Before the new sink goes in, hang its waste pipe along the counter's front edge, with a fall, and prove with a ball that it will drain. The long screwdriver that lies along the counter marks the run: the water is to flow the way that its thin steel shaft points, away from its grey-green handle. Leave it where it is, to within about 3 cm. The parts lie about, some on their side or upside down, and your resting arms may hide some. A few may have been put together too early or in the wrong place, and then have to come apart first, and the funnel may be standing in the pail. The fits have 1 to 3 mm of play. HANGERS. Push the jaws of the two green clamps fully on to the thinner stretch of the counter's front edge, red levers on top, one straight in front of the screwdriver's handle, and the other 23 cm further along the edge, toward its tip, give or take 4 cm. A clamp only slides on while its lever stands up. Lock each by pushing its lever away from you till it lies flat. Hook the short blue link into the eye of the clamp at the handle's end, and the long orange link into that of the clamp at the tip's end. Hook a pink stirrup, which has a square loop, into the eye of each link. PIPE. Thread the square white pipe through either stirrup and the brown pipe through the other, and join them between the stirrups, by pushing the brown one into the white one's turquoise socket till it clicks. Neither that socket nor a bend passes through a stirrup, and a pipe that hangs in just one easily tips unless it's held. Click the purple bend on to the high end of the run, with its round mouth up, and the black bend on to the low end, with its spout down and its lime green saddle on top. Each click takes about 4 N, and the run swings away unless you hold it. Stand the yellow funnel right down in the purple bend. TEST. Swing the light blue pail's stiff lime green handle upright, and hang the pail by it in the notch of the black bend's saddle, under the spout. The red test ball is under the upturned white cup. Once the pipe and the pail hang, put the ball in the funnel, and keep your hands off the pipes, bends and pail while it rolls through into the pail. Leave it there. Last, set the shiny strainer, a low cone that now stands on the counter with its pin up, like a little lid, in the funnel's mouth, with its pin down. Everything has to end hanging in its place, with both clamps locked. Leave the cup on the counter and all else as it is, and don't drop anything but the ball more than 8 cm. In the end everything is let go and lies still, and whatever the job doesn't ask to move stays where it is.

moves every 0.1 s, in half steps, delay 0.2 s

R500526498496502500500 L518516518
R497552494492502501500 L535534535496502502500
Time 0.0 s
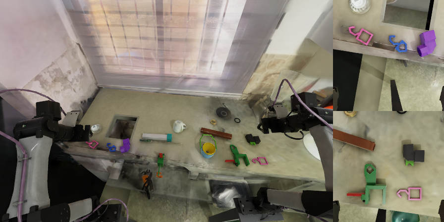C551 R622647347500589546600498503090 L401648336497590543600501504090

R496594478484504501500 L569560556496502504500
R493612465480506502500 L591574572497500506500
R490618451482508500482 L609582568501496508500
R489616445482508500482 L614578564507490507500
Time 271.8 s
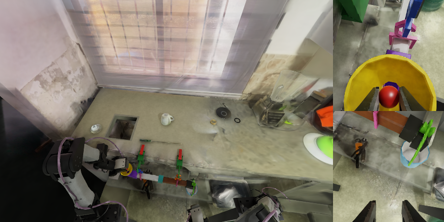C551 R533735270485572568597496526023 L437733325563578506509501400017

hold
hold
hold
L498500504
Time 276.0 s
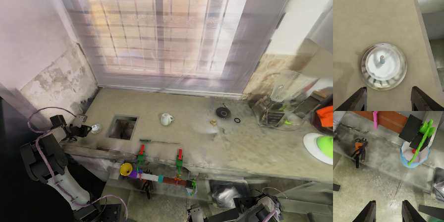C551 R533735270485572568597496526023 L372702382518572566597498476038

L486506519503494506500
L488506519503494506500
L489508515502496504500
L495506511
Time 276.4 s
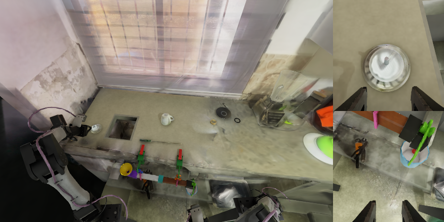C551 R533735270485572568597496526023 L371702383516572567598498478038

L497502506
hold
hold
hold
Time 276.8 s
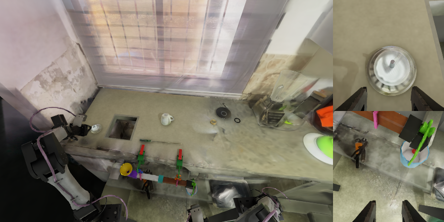C551 R533735270485572568597496526023 L370703385514572568598500479038

hold
hold
L505514512500502500514
L510528523500502500514
L515540533500500500507
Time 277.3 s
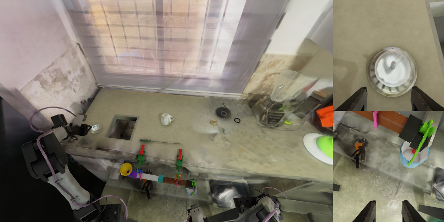C551 R533735270485572568597496526023 L370702385514572568598500479042

L515546533
L509536531
L501526530
L497518528
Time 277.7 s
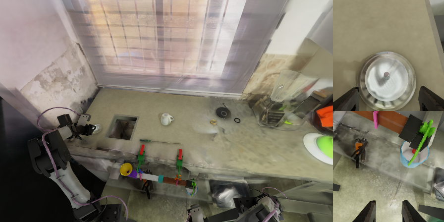C551 R533735270485572568597496526023 L373709389516573567598499478052

L496518526
L497512516
L497508508
L496504500
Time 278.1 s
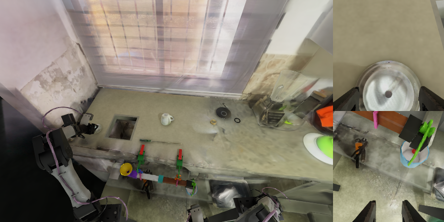C551 R533735270485572568597496526023 L373713394515572568598500479052

hold
L498504500
L498502500
L498504498
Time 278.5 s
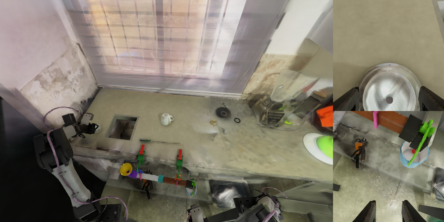C551 R533735270485572568597496526023 L373713394515572568598500479052

L498504498
L500504498
L500504498
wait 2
L500502498500500500460
L500502498500500500460
L500502498500502500467
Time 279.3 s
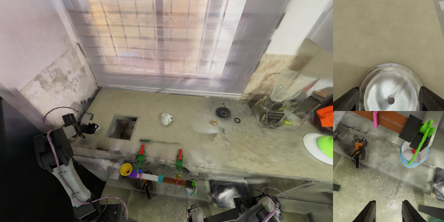C551 R533735270485572568597496526023 L373713395514572568598500479033

L502502498500502500487
L502502498500502500495
L504502498500502500495
L502502498500502498495
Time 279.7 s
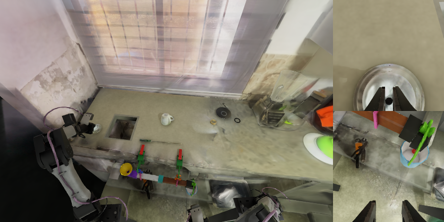C551 R533735270485572568597496526023 L373713395514572568598501479006

L502502498
L504502498
L506502499
L506502499
L504502498
L504502498
L504502498
L504502500
L504502498
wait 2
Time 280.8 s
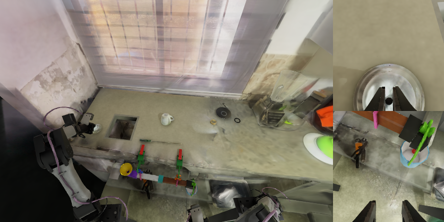C551 R533735270485572568597496526023 L373713395515571569598500478006

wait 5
R494486523498506500500 L500478498
R486472545498510498500 L500456498
R482444586496518496500 L524432504498504498495
R476418613496522496500 L547408510498508498495
R477396627494520497500 L592404518498518496495
R484390630493516495500 L631402532501528494495
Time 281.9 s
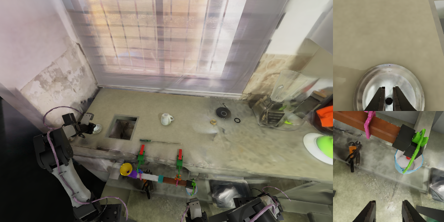C551 R532733279492572569598494518023 L375712394517573566597498477006

R496396629493512493507 L654412532501532492495
R504400628495508490507 L657426526499534492495
R512404629495502490507 L652432514497532492495
R514404631495498492500 L648432511497530494495
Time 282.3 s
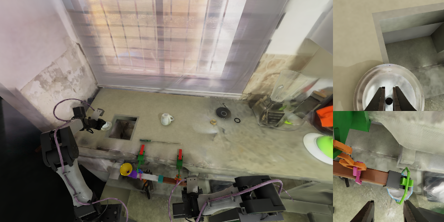C551 R532717305505574567600492501029 L400707397533576556591490460006

R514404635496494498507 L649434503497530494495
R509406638498490502505 L652438496497532494495
R501408641505486512506 L652444490498532496495
R489410644510484519500 L651448486498532496495
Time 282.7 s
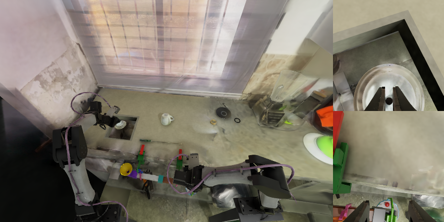C551 R538706328513575565599486496037 L426703396545577544581484444006

R478420637516482525500 L651456480498530498495
R468426631521482528500 L650464474498530500495
R457444604518484526500 L648474470498530502495
R453458581518486524500 L646482469500530502495
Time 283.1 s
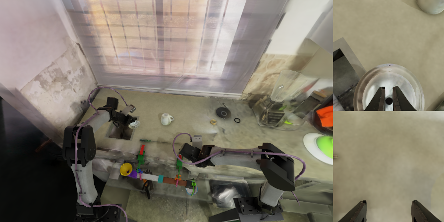C551 R543700347511574566599488497040 L449698393553578534570482431006

R454464550514488521500 L644486469504530502495
R459472532512490517500 L642490471510530503495
R464476521507492515500 L644496473516528503495
R467478517507494513500 L644500477522528502495
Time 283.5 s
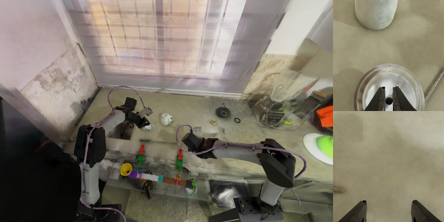C551 R542697357504571570600494500040 L477699384559578519553480418006

R471478515507496513500 L641508487530526499495
R473478514507496511500 L640512497536522495495
R477480512505498512500 L620516511539516492495
R483484510505498508500 L602518521541512490495
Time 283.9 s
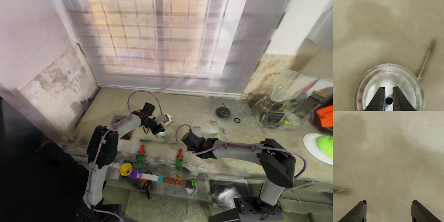C551 R540697358502571571600495502040 L499704375562578511538483409006

R490490505 L565516530535504491495
R496496502 L535518533528498493495
L511516537522494496495
L503512536520494496495
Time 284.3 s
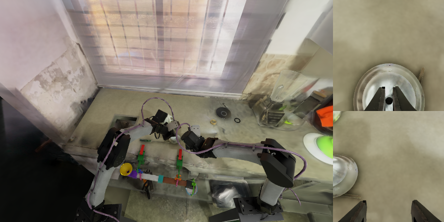C551 R538695359498569572600499503040 L515712372566574513527492404006

L501512530516494499495
L496510524512494501495
L494510523508494503495
L492510519506494503495
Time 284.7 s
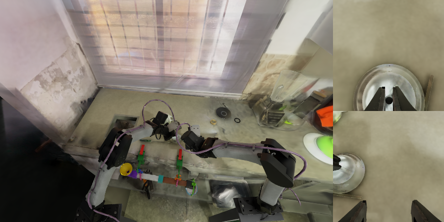C551 R537695359498569572600500503040 L516712374568571516527496404006

L492508519507494505495
L492508519507494505495
L491508517507494505495
L491508515504494504495
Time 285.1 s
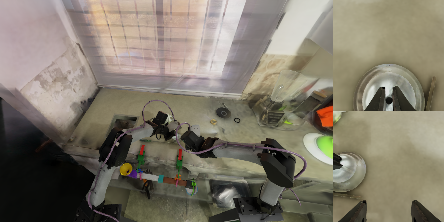C551 R537695359498569572600500503040 L517712374569571517527497404006

L493508511502496504495
L495506507
L494506505
L494506505
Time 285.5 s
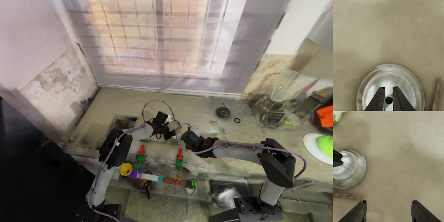C551 R537695359498569572600500503040 L517712376568571520528499404006

L494506503500498502520
L494506503500498502520
L496504500498498502515
L502494496
L501494494
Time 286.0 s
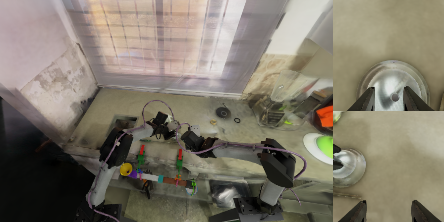C551 R538695359498569572600499503040 L516714377566572521530501405025

L502494496
L502494496
L502494496
L485480491
L471464487
L450442480502502498500
L434418478
R480504506498494500500 L431372488529506483519
R461506512498486500500 L438330498553510469519
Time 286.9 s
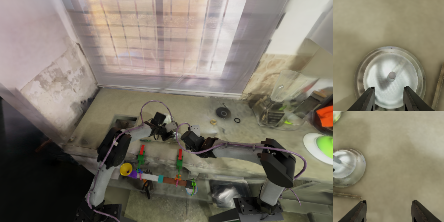C551 R538695359498569572600499503040 L510715374564575519532498405025

R427508519498472500500 L447322497577516461532
R403510521498460502500 L460322504592520455522
R400512527500460502500 L465340493602522457531
R404516529502462504500 L464352481609522458520
